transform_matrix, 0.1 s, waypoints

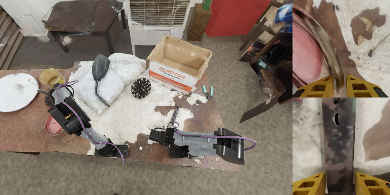R 65 -106 61, 15 -6 -99, -39 -92 0, 29. L 194 513 128, -33 34 -88, 51 -73 -46, 9. Camera -88 16 950, 46 1 -89, 1 -100 0
right matrix: 0.909 -0.388 0.155 0.065 -0.383 -0.922 -0.061 -0.106 0.166 -0.004 -0.986 0.061; gripper: 0.029
left matrix: 0.797 0.508 -0.326 0.194 0.600 -0.725 0.338 0.513 -0.065 -0.465 -0.883 0.128; gripper: 0.009

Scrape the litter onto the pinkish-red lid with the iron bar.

right matrix: 0.903 -0.388 0.183 0.071 -0.377 -0.922 -0.091 -0.115 0.204 0.013 -0.979 0.064; gripper: 0.000
left matrix: 0.793 0.521 -0.317 0.192 0.609 -0.695 0.382 0.510 -0.022 -0.496 -0.868 0.145; gripper: 0.000
